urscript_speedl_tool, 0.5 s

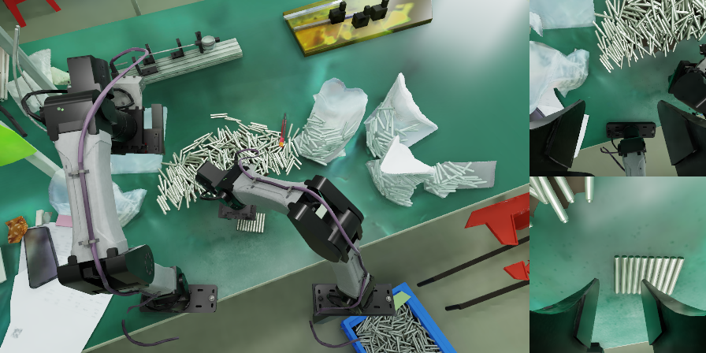R -91 882 331, 1 96 26, 100 2 -10, 49. L -286 603 387, 1 88 48, 100 -1 -2, 87. Camera 913, -2 89 46, 100 2 0

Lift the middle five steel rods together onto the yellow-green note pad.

speedl(in_tool([0.006, 0.019, -0.017, 0.01, 0.01, 0.00]), a=5) # right
rq_move(153) # right
speedl(in_tool([0.000, 0.000, 0.000, 0.00, 0.00, 0.00]), a=5) # left
rq_move(0) # left
